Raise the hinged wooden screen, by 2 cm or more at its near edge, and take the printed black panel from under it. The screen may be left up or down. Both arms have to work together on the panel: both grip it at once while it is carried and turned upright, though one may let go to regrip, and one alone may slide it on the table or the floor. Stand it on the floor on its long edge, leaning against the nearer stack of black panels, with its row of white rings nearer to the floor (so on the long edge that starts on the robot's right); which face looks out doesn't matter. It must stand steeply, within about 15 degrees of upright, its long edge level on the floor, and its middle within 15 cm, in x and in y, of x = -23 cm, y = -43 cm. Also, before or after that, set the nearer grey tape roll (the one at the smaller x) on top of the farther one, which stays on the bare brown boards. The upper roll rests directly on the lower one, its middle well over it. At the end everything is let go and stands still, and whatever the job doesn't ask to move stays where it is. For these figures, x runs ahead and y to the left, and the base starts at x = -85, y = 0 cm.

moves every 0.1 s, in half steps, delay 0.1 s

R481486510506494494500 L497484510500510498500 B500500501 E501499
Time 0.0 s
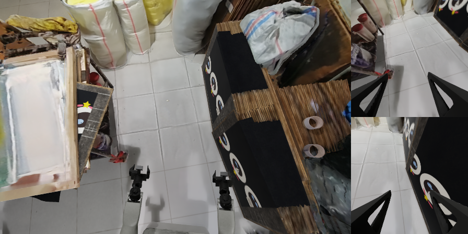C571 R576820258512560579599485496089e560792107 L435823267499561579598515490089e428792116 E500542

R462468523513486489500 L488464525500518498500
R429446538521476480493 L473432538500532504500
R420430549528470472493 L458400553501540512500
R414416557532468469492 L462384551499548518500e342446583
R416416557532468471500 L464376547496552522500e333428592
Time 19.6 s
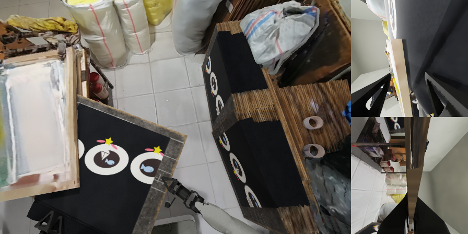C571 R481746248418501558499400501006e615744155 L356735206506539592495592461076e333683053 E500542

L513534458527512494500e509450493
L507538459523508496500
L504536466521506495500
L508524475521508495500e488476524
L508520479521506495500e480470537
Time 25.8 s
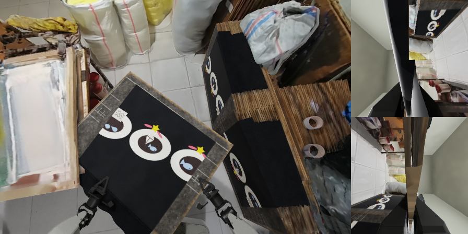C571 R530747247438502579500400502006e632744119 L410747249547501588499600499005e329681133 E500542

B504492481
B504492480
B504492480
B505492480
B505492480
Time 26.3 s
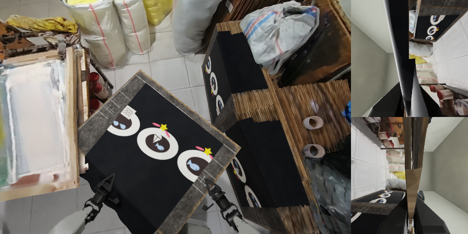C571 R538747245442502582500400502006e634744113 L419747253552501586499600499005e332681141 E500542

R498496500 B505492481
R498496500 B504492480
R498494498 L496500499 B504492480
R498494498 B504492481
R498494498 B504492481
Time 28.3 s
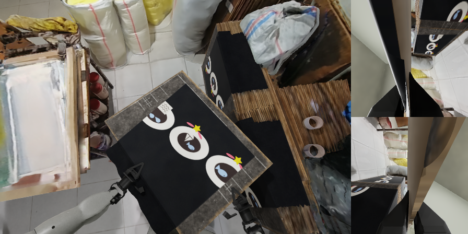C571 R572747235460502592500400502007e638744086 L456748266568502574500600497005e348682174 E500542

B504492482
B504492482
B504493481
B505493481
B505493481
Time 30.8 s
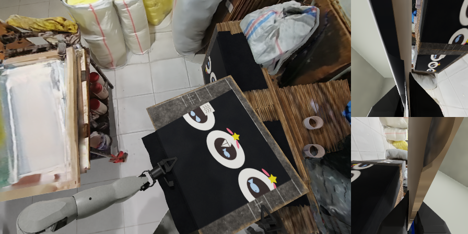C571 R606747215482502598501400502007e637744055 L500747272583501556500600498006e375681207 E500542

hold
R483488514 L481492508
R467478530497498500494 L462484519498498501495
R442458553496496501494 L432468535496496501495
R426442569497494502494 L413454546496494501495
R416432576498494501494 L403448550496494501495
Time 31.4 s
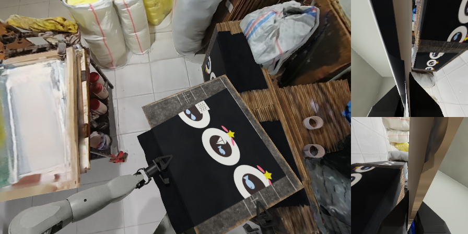C571 R598745221480506598501400507007e636750063 L492745276582504558499600494006e373677202 E500542

R416434576500496503494 L401446554496494501495
R447452549 L438466534
R446460548498498504494 L438470533497496502495
R466476531 L462486522
R447470546495498503494 L439478535493498505495e501464480
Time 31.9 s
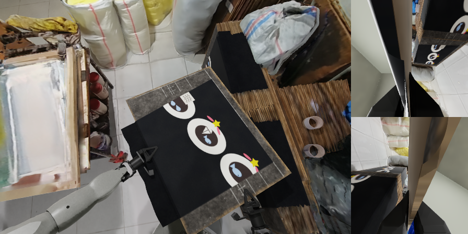C571 R582735235476509597502401510007e632761085 L473736286579507561498600491006e369667191 E500542

R461474534 L460482523e502472489
R444472546496498505494 L438476537492498506495
R457482532496500505494 L455488523492498503495
R440482544493500507494 L434482538488498508495
R455482533496500505494 L454488525492498503495
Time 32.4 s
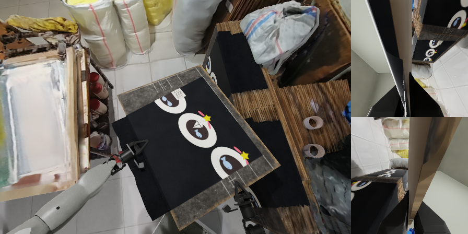C571 R569731244474514596505401516007e627766102 L461731294578514561494599486006e370661187 E500542

R439494542491500511494 L440482544488500511495
R456498528495502511494 L460488530493500507495
R437508536490502514494e446530559 L443486544487502513495
R452504526494502509494 L459494528490500507495
R448534519488504518494 L466498538486504515495
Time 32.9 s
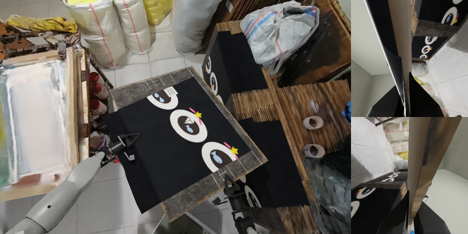C571 R559732251474518595513403522007e619771113 L451727302578524558485597480006e370657186 E500542

R447558515485508525494 L470502545483504521495
R454592497483510531494 L495514545480508531495e518486544
R465606485484510533494 L512526535480510531495e520492550
R486612469484510533494 L542542519482510530495
R495574475489506520494 L532538507487506516495
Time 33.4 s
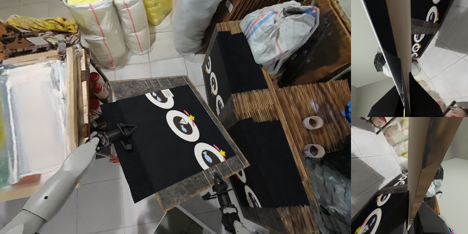C571 R550750252477523595536412530007e605780111 L449727311573548549462588471006e373655192 E500542

R500574471491506518494 L539536504487506516495
R499546481495504513494 L527518503491504511495
R506568469494506519494 L549522500491506516495
R510586459492506523494 L565538496489508522495
R505572465492504520494 L553534495488506518495
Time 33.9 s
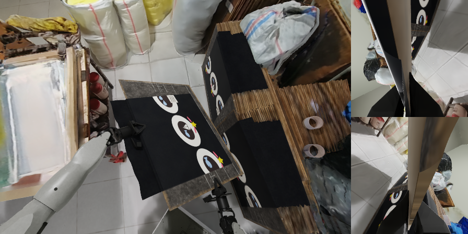C571 R553765246480525595552421532006e597785096 L460732313568561542448579469006e376659201 E500542

R507578457491504518494 L557544488488506518495
R516590453490504524494 L572548484487506523495
R527600445492506527494 L598546481489510527495
R528604439493506525494 L603554477488510525495
R529598439490504524494 L594558474487506523495
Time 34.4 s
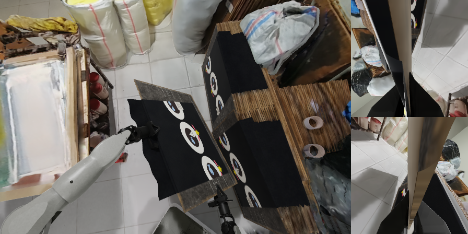C571 R559785235481527595569435532006e590786079 L478740311557575534432566469006e379669212 E500542

R511562459493500515494 L561542480490504514495
R513558462495500513494 L554534483492506513495
R506536477497500509494 L539520486494506512495
R513550466495502513494 L553522482495506513495
R506538474494500509494 L541524481494504512495
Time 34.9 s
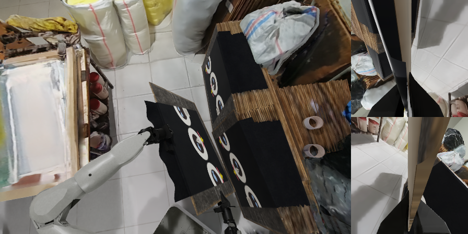C571 R566799227482527595577444531006e587784067 L494747308549582529424557468006e385686223 E500542

R515556465493500515494 L550526477493506515495
R507540475495498511494 L542520480495506513495
R515552465495500513494 L554518477496506515495
R509536474496500508494 L548514479496506512495
R515550465495500513494 L554518477496506512495
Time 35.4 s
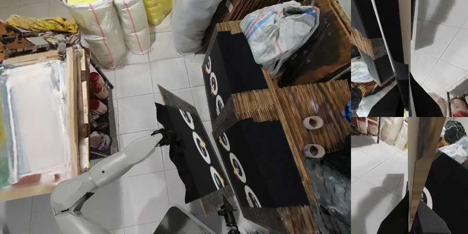C571 R571808221482528594582452530006e587782061 L505753305542587526419549468005e392701230 E500542

R507538475495498511494 L546516478496506512496
R515552463493498515494 L555520474496506515495e557578529
R507540471494498509494 L549516476495506513495e553568524
R517552461495500513494 L561524472496508515495
R508542470492500510494 L552520473495508513495
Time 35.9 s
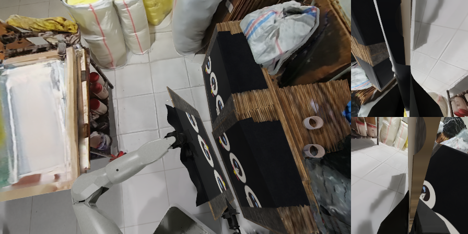C571 R576815215482527594586459529006e587781057 L517757302536590524415542469005e403716236 E500542

R516554460493498515495 L560520471496506515495
R507538471495498511495 L549512473496506512495
R520548462496498515495 L574518466497506517495
R529562451494500519495 L595526458495508521495
R535570442492498523495 L609532451494506526495e631560538
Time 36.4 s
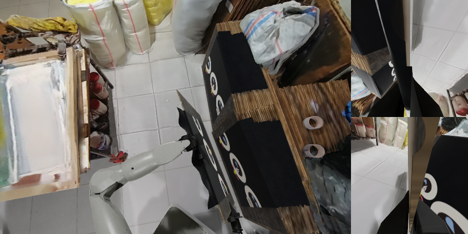C571 R583824209481528594590467528006e588779053 L531763297528594521411534470005e418727241 E500542

R539566441493500522494 L616532449494508523495e634550536
R539562444494500519494 L616528449496508522495e630534534
R534558447494500519494 L611518450496508522495e626522532
R534552450494498519494 L607512451498508521495
R532550451495496518494 L594510452496506519495
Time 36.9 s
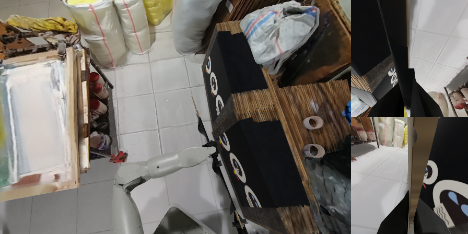C571 R595837197479528594594481527006e590776049 L554773289513597518406518470005e444736247 E500542

R529550451495496518494 L588514451495506518495
R526548450495496518494 L584516452495506518495e596484519
R525544451495496518494 L579512453496504519495e595472522
R526540453495496518494 L584504452498504518495
R526536457498496518494 L583498455498504518495
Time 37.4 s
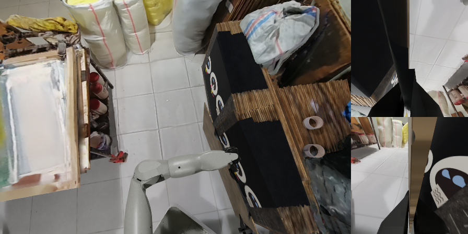C571 R607847187476528593596492527006e593774048 L573781281503599516405507471005e466737250 E500542

R531534457497496517494e502500503 L584500452497504517495e603476504
R531534457497496517494 L578506451497504517496e597466506
R522534458497496517494 L571500456497502517496
R520530462499496516494 L568496458498504518496
R522530461499496516494 L565498457497502517496e592470492
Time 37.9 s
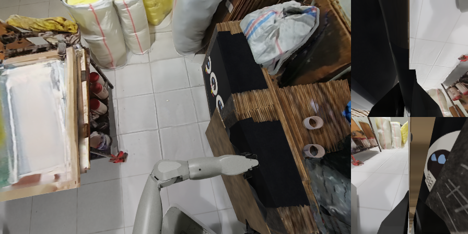C571 R619854178474527593596502526006e596774049 L592786273494599514404498471005e488733250 E500542

R519528460499494516494 L561502455497502517496e588462493
R517524464497494514494 L555494460499502516496
R514520471497494514494 L551488465497502514496
R512526472497494514494 L547498465497500514496
R508530470497496514494 L544508465497500517496e576468479
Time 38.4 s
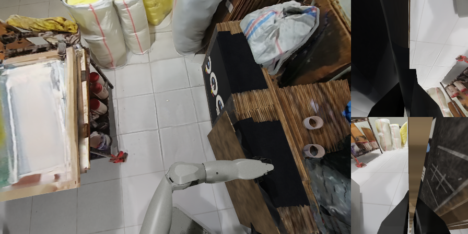C571 R628858172471526592596509527006e598774052 L606790268488598513405492471005e505729247 E500542

R497530478499496513495 L528508471496502515496e560462488
R486528487498496511495 L515504483497502514496
R480524492498496508495 L501506487496502512496
R475520493498496508495 L496506488495502511496
R474516491498494508494 L491504484497502509496e511484502
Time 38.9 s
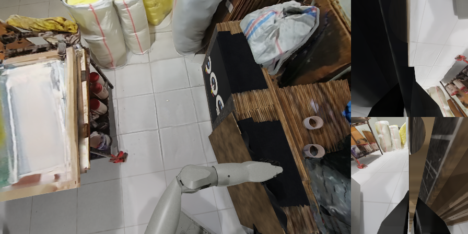C571 R633862170471525592596512527006e599775056 L614792266484598514405489472005e516725244 E500542

R476512490497494507494 L489502481497500509496e507484503
R475510488497494507494 L487498485497500509496
R475510488499496506494 L486500483497500509496
R472510488497496507494 L486500483497500509496
R480506492499496506494 L486500483497500509496
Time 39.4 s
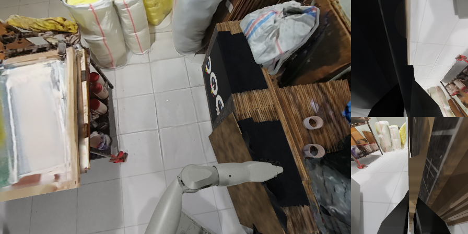C571 R633863170471525592595513527006e599776056 L614793265484598514405489472005e517724245 E500542

R484506491498496504494 L488500486497500509496
R489504495 L493498490497500507496
R495502496 L498496494
L499496496
L499496496
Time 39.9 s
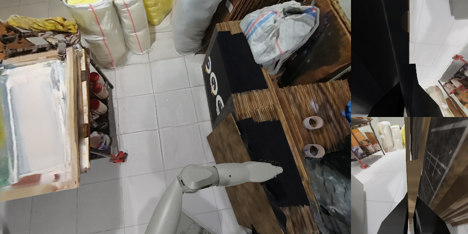C571 R630864169469525592595515528006e599776056 L613793265481597513405485472005e517724245 E500542

L501496497
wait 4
R501504502 L498500501
R501506502 L500504500
R501506502 L500506500
R501508502 L500510500e502488503
R500506500502500499521 L500508500e501486504
R501504502502500499521 L501504502
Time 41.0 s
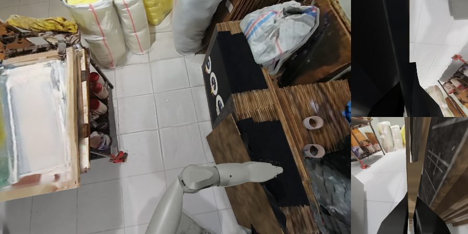C571 R630865169468525592595516529007e598776057 L613794264480597512405484472006e517723244 E500542

R504500502502500499517
R505496504
R503494505
R503494505
R503496505
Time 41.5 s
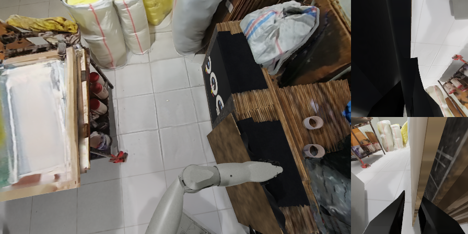C571 R629866168468525591594516529025e598776056 L613794265480597513405485471006e517722245 E500542

R511490480
R518484456
R528458425 L496500498500500500514
R534436401 L493500497500500500510
R531414415494502502500 L494494499500500500507
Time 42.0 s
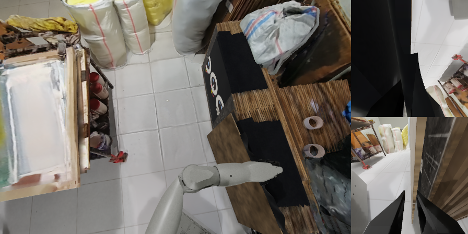C571 R632860161468523592595515529025e600772050 L613793264481597513405485472011e517722245 E500542

R518438451 L491512501
R508432470497500502500 L484522501
R504452485 L482528498
R513424486495508511500 L483516497e492494506
R537408484488518518500 L485506496e491488508
